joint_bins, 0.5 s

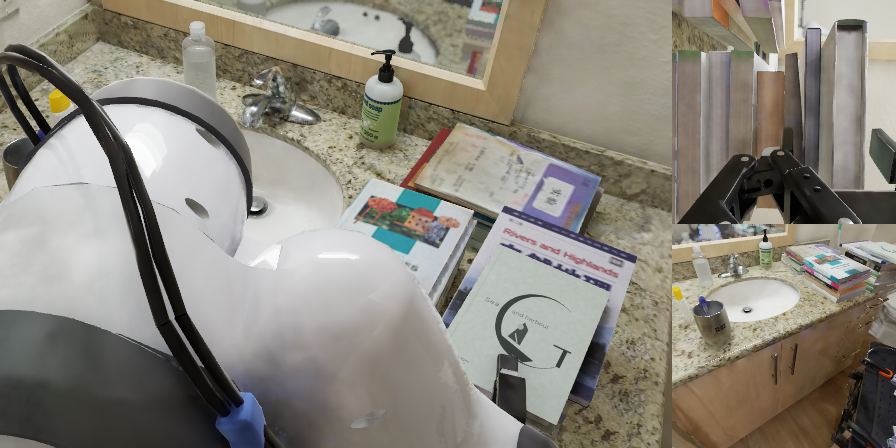R joints -105 14 5 -143 97 94 -69, 488 178 154, 30 95 0, 0 1 100, 60. Camera 210 -266 813, 13 72 -68, 99 -10 8

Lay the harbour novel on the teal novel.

126 127 126 126 124 125 128 58
